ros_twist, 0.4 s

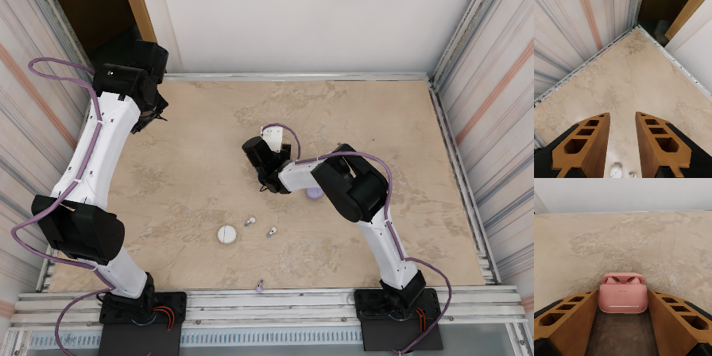R 463 -10 19, 86 -6 -51, -7 -100 0, 60. L 370 300 281, 43 37 -82, 74 -67 9, 27. Camera -177 17 950, 49 -1 -87, -2 -100 1

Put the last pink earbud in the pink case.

right_twist: {linear: {x: -0.007, y: 0.002, z: -0.007}, angular: {x: 0.01, y: 0.11, z: 0.00}}
right_gripper: {position: 0.018}
left_twist: {linear: {x: 0.000, y: 0.000, z: 0.000}, angular: {x: 0.00, y: 0.00, z: 0.00}}
left_gripper: {position: 0.027}
